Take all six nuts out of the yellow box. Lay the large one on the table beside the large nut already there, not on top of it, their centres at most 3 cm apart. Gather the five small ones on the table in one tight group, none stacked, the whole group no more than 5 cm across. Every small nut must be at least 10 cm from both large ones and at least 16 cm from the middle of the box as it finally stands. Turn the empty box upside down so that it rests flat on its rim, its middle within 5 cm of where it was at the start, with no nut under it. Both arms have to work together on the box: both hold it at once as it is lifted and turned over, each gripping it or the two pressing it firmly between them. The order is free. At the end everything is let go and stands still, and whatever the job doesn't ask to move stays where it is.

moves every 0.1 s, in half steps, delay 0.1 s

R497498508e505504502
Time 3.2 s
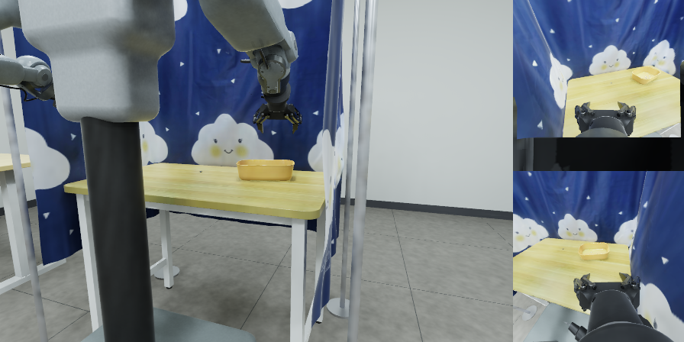C511 R517517478506560580600502491090e478445336 L364514537550558565580499440090e310470403

R485488529505494502500e522514507
R467474560512488504500e545526517
R452460587515482505500e568538528
R435446606517476506500e591548543
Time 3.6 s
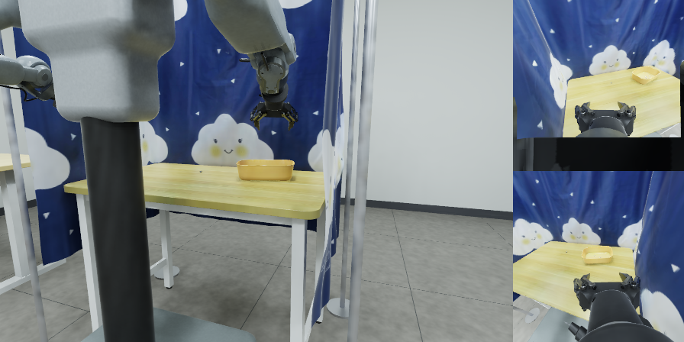C511 R513514486501556583600504496090e484448338 L364514537550558565580499440090e310470403

R421430618521470505500e607548558
R406420619520466501500e622542574
R395412612516462498500e633530591
R386406601516458496500e637512607
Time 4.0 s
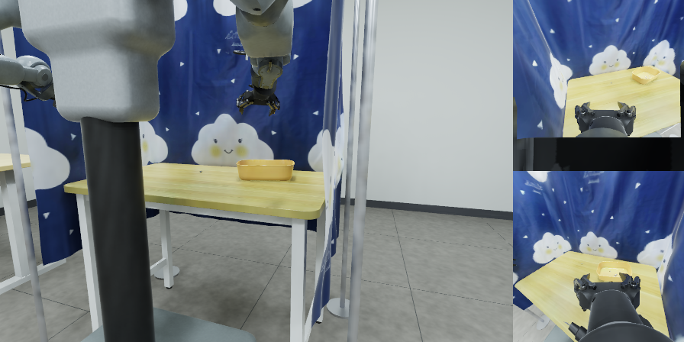C511 R497500508482545587598508517090e505456350 L364514537550558565580499440090e310470403

R389410585513458489500e636488615
R396422565508460482500e630460622
R406432546504462477500e619432622
R426446530499466470500e602404616
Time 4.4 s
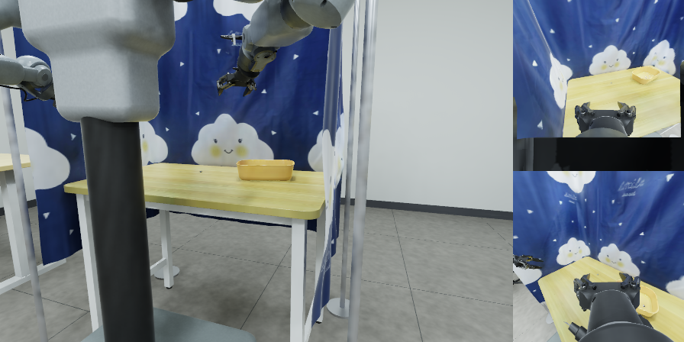C511 R476484524461541582590500543090e530452371 L364514537550558565580499440090e310470403

R451458518495472465500e583378606
R479468508493478460500e559358587
R510476503494486455500e533346564
R530486495492492456500e511350545
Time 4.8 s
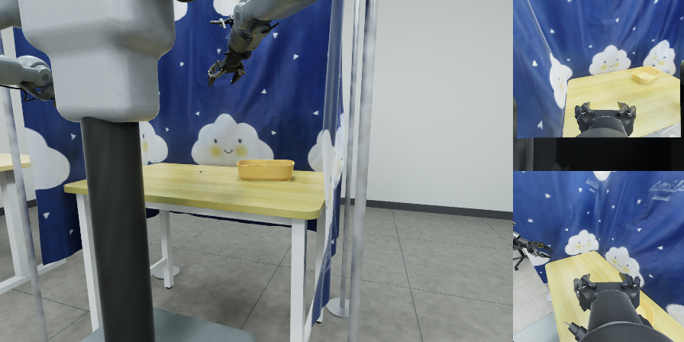C511 R469477527459554574580483557090e545429390 L364514537550558565580499440090e310470403

R560480494492502456500e488350519
R580470496494508457500e472356504
R584468492496510461500e460368490
R589468488497514465500e452386480
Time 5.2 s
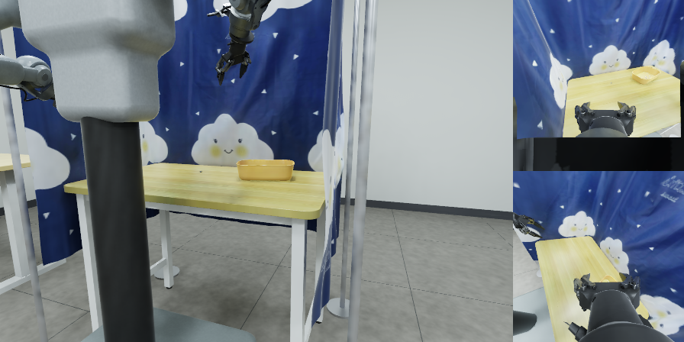C511 R480473525477567570574465558090e543402395 L364514537550558565580499440089e310470403

R585466487497516469500e450408476
R572470486497514475500e455430477
R554474490500512483500e464450479
R533484492500508489500e477470485
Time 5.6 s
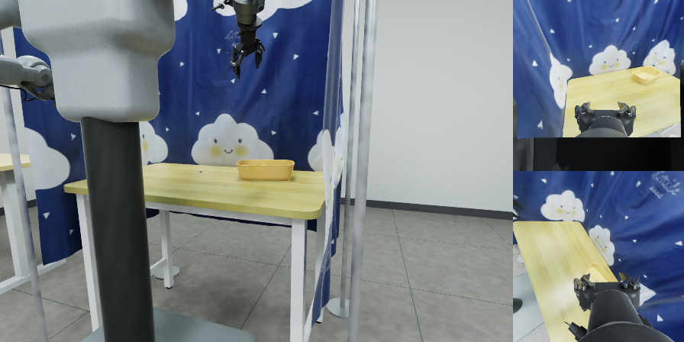C511 R495467523497571570572453551090e535385391 L364514537550558565580499440089e310470403

R513494495e489486493
R503500497
hold
hold
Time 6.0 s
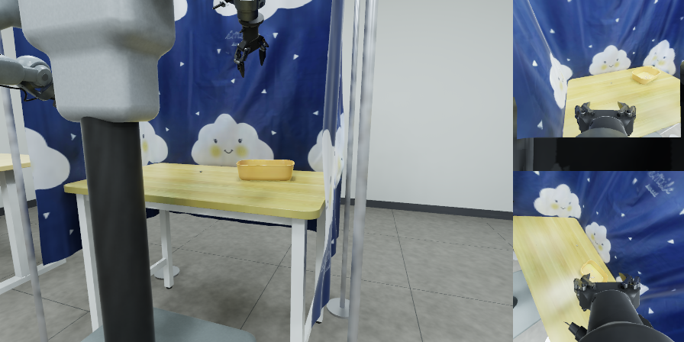C511 R498466522501571570571450549090e532381390 L364514537550558565580499440089e310470403

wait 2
R512526508485494495460
R524550519473490491460
R532562528470488488460e464406614
R528568528470484488462e449402626
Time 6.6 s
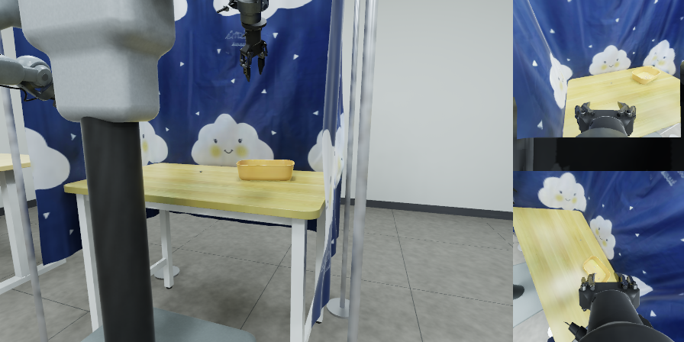C511 R500472525500579562567454559055e531376399 L364514537550558565580499440089e310470403

R525548516479490489474
R522548519482488492486
R514558527478480493500e470468601
R517548523483486494500e468470589
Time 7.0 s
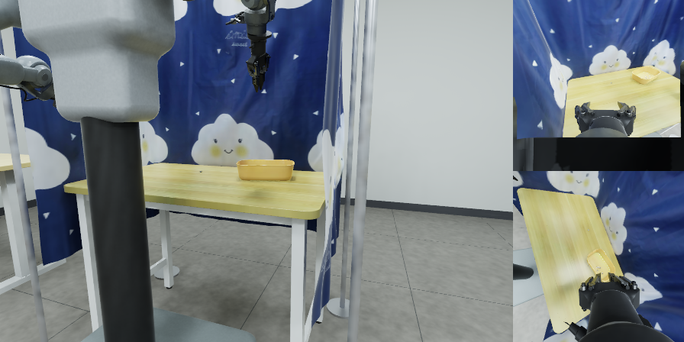C511 R504483529498587549557461572024e525364418 L364514537550558565580499440089e310470403

R521550522485484493500
R517560528483478494500
R516550526485484495500
R512550525486482497500
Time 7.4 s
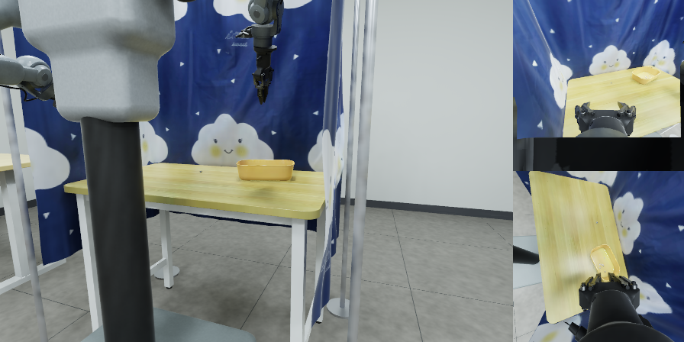C511 R507493534497592538546468583024e521362435 L364514537550558565580499440089e310470403

R512558532483476496500
R514552527488482496500
R511552528488480496500
R509560531486476497500
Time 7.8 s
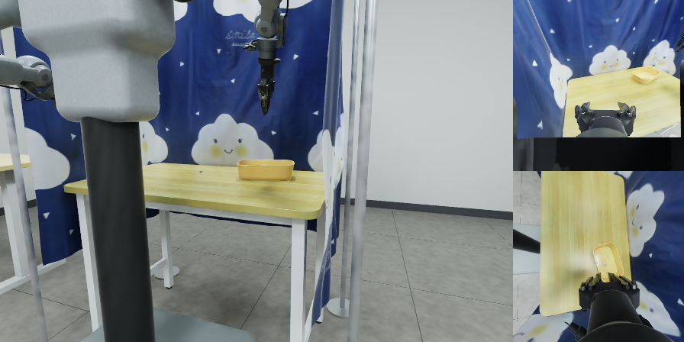C511 R510504539494596527530476592024e519367451 L364514537550558565580499440089e310470403

R511552528490480497500
R510554526489480498500
R509560531487474499500
R509550529491480499500
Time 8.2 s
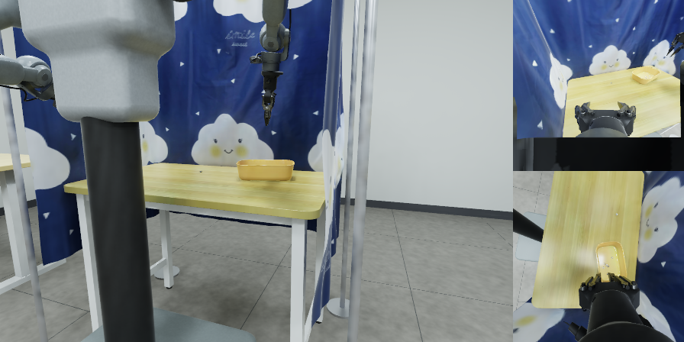C511 R511514544491598519516483597024e518373463 L364514537550558565580499440089e310470403

R508552527491480499500
R508560531489474498500
R508550527491480499500
R506552528491478499500
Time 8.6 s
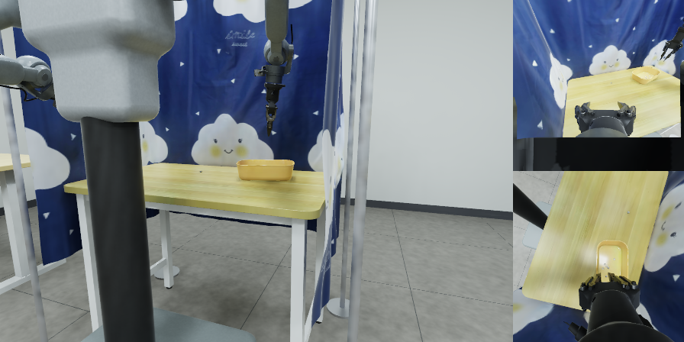C511 R513524550490599511500489599024e516383475 L364514537550558565580499440089e310470403

R508558533489474500500
R505546524493482498500
R504540522496484500500
R502538523494482500500
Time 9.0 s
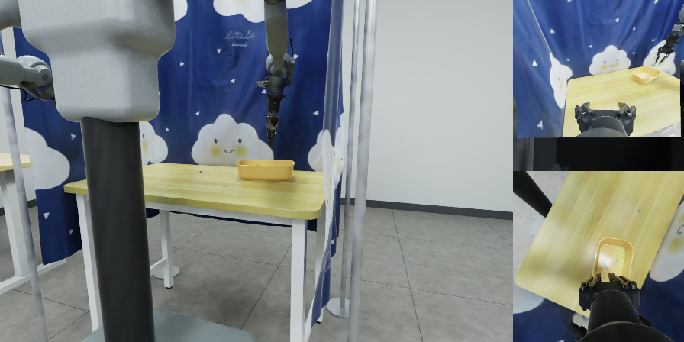C511 R514533555489599503485495599024e513394484 L364514537550558565580499440089e310470403

R505536519494486500500
R501530515496488500500e502548516
R503526514496490500500e504544511
R499522513497492503500
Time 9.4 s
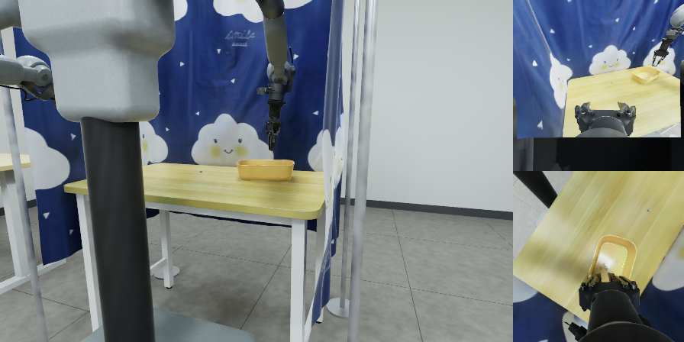C511 R515539558489599498475499597024e512403488 L364514537550558565580499440089e310470403

R504518509498494501500
R501514508498494501500
R498512507498494501500
R501512508498494501500
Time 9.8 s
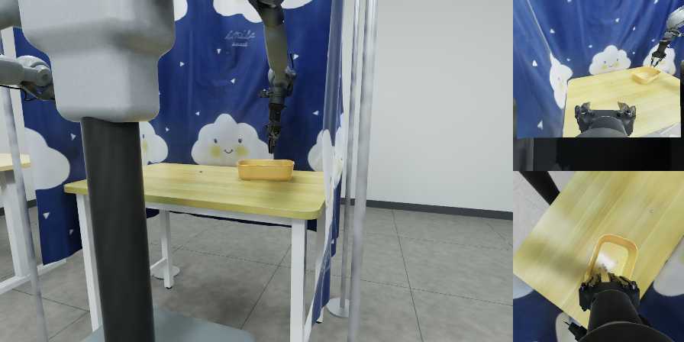C511 R516542560488599496470500595024e511409490 L364514537550558565580499440089e310470403

R500512506498494501500e508528499
R501512508499494498500e510530498
R500510504
R501504502
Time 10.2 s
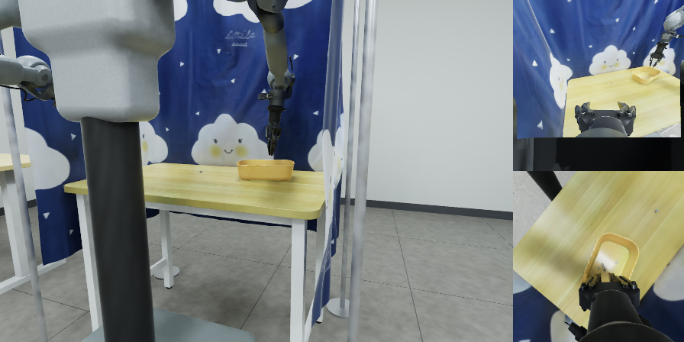C511 R515544561489599494466501594024e512413491 L364514537550558565580499440089e310470403

hold
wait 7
R497530499
R493560498
R490554495
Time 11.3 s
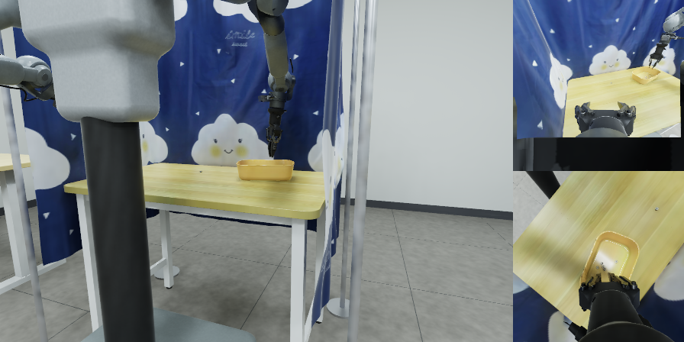C511 R516548562489599495466501594024e512416491 L364514537550558565580499440089e310470403

R488548496
R493546503
R490544497e502544499
R490536497e503538497
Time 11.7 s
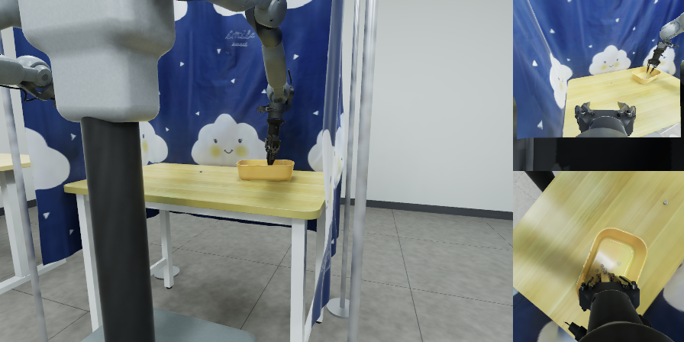C511 R515558561489599494466502594024e510424493 L364514537550558565580499440089e310470403

R489528500
R497526499
R496520500
R492516501
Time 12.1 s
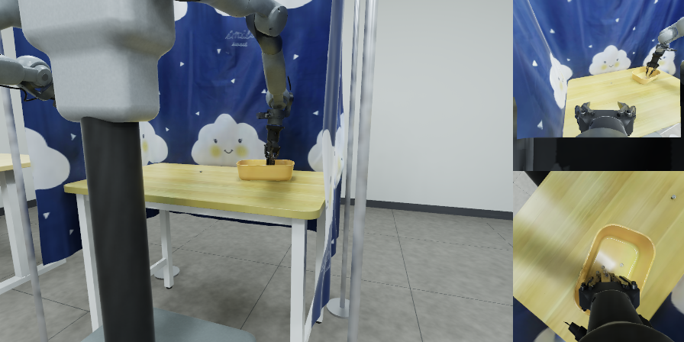C511 R514564561489599494467502594024e511429492 L364514537550558565580499440089e310470403

R493514503
R493514503e503522497
R493514503e504522494
R492514501
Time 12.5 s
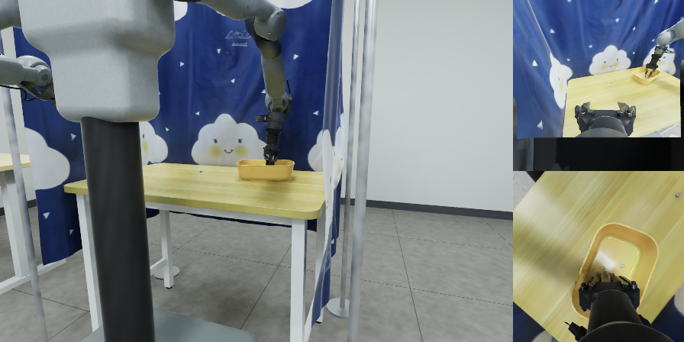C511 R513566561489599494466502594024e510432492 L364514537550558565580499440089e310470403

R497510499
R499504498
hold
hold
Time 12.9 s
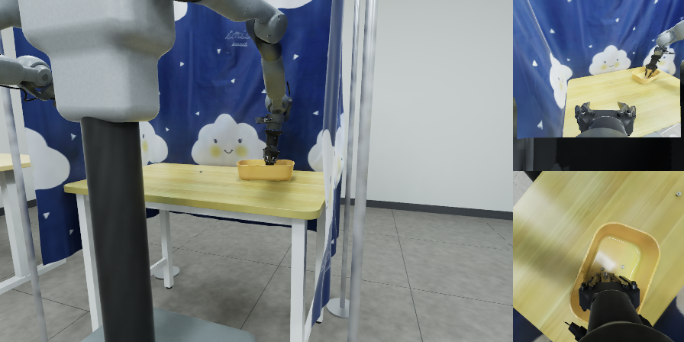C511 R513568561489599494466501594024e511434492 L364514537550558565580499440089e310470403

hold
R497502499498500501477
R497502499498500501477
R496500501501500502486
R496500501501500502488
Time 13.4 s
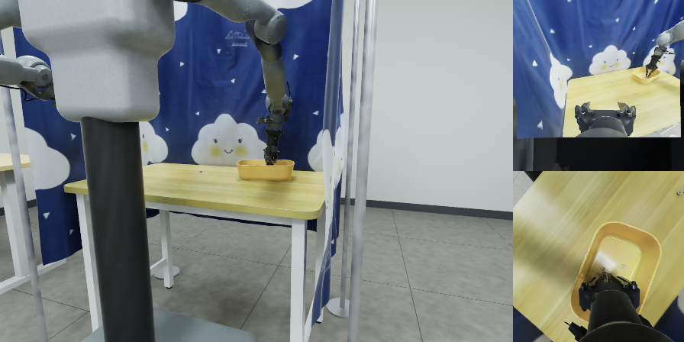C511 R513568561489599494466502594012e510434492 L364514537550558565580499440089e310470403

R497500499500500500488
R498500501500500500488
R492472501
R485446501
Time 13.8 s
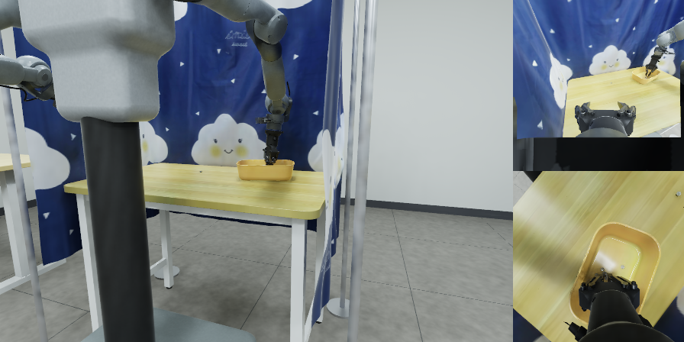C511 R512567561488599494466502594012e511433492 L364514537550558565580499440089e310470403

R458424501500506504490
R432420496499514509490
R422440491499512509490
R430460490501512508490
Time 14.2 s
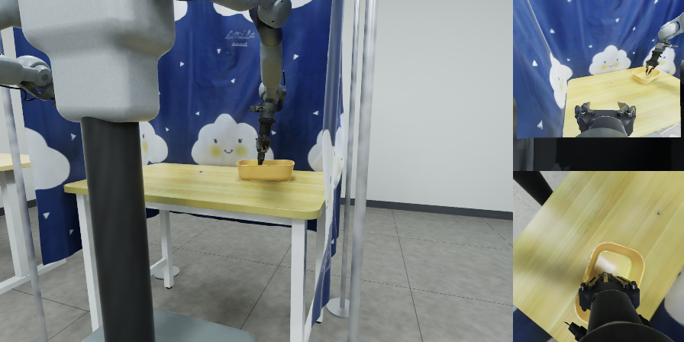C511 R502555560484599494472502596013e513422491 L364514537550558565580499440089e310470403

R432472489499512509490
R455480494500508506490
R453488494500508504490
R441492490498512507490
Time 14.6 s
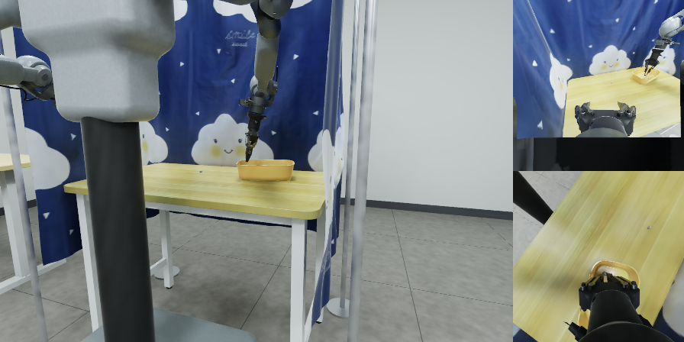C511 R490550557479598495479501598013e515416489 L364514537550558565580499440089e310470403

R427492487499510509490
R450492493500506506490
R450498493500508506490
R441506492500512506490
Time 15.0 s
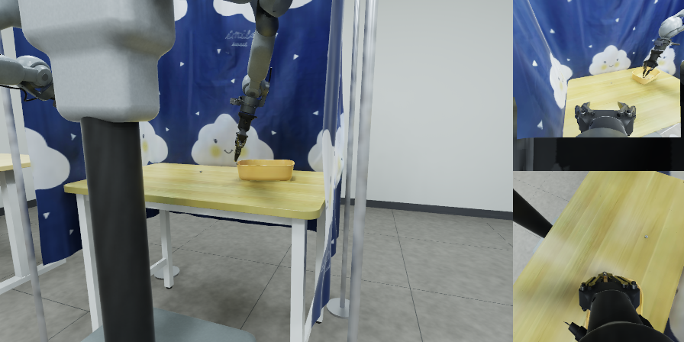C511 R478550555474596496486501599013e515415489 L364514537550558565580499440089e310470403

R428510485498510507490
R428520485498510507490
R429526486499512509490e503532501
R448524486498508507490e504532500
